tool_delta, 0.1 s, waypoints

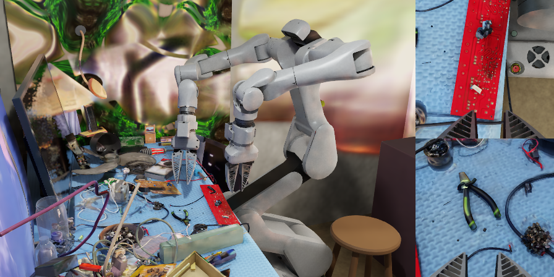R -91 725 1546, -5 89 -46, -100 -1 9, 28. L 95 684 1405, -7 99 16, 93 0 38, 27. Camera 817, 0 34 94, 100 0 0

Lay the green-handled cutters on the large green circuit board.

R538485525506497489501 L499500501499501500501
